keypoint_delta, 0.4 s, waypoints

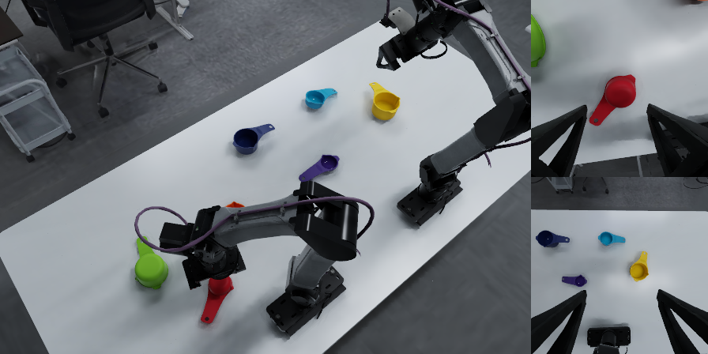R 335 753 862, -28 87 40, 79 -3 62, 90. L -109 991 367, -3 100 1, 93 2 37, 79. Camera 1059, 1 84 55, 100 -1 0

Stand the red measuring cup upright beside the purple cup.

L502501499503497498512502501
